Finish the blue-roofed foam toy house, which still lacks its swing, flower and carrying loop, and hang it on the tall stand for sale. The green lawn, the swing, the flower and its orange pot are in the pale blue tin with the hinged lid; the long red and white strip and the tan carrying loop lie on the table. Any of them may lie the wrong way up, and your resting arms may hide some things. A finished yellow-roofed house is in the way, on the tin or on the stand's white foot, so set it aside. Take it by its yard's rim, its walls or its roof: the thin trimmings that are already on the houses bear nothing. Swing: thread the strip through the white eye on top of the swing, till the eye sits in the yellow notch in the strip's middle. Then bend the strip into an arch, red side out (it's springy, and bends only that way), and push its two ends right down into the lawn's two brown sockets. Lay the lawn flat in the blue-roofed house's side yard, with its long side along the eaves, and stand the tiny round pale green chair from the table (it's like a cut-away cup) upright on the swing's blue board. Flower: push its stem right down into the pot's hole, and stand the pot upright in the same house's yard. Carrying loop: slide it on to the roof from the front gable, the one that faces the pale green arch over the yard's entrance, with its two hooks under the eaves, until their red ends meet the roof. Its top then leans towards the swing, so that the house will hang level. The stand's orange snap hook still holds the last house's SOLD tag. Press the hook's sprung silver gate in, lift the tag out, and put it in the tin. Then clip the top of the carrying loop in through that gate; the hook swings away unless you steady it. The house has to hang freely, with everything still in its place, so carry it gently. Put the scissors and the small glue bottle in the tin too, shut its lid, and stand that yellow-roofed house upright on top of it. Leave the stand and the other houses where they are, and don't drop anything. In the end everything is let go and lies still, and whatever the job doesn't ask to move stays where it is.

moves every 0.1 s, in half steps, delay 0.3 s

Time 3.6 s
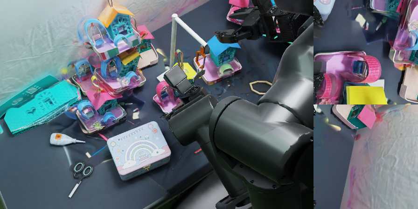C563 R551728445433556550561502579082e654683356 L512752374469588536575499566037e559690281

L493508505
L495510505
L497510505498498498500
L496508503e469504497
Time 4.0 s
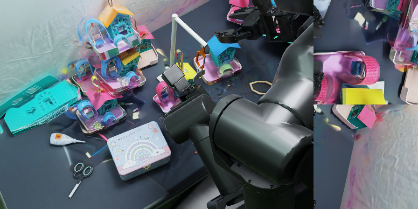C563 R551728445433556550561502579082e654683356 L511755376469589535575500567037e554691281

L496504501e470504491
L493504497
hold
hold
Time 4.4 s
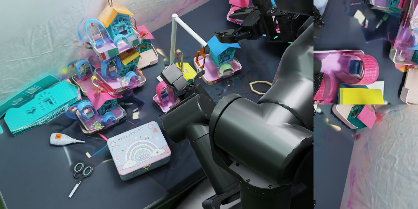C563 R551728445433556550561502579082e654683356 L511756377470589534574499567037e552691282

hold
L500512500498498502482
L500522502499498504482
L502530502497498505486
L505530503498498502494e466502492
